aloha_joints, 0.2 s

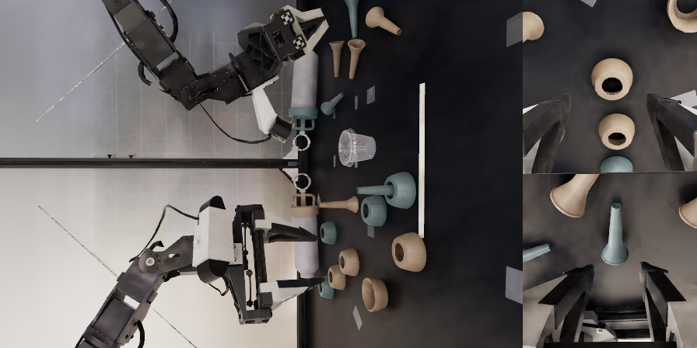R joints -25 22 15 -8 83 -11, 157 -198 44, -9 -50 -86, 98 -18 0, 32. L joints 25 11 22 0 57 84, 160 131 63, 0 -1 -100, -52 85 -1, 53. Camera -311 7 198, 99 2 -14, -14 0 -99
[0.445, 0.188, 0.377, 0.001, 0.997, 1.469, 0.92, -0.442, 0.384, 0.260, -0.137, 1.449, -0.197, 0.55]

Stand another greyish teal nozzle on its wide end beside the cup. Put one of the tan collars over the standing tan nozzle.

[0.465, 0.200, 0.395, 0.001, 0.968, 1.503, 0.93, -0.438, 0.376, 0.253, -0.139, 1.457, -0.196, 0.56]
